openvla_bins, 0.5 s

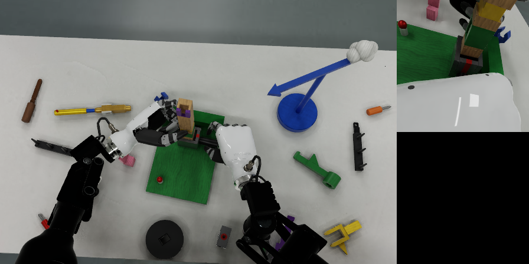R 20 20 966, -73 -8 67, 13 -99 2, 27, tips -42 130 183, -42 176 195, -48 131 147, -67 136 137, -87 143 129. L -23 -18 859, 88 5 -46, 24 -91 35, 32, tips 18 109 196, 16 174 200, 28 130 154, 49 134 148, 71 139 144. Camera 956, 0 -30 -96

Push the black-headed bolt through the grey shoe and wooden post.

128 127 127 129 128 128 93 128 128 128 128 128 128 128 128 128 128 128 128 128 128 128 129 128 128 128 128 128 100 128 128 128 128 128 128 128 128 128 128 128 128 128 128 128
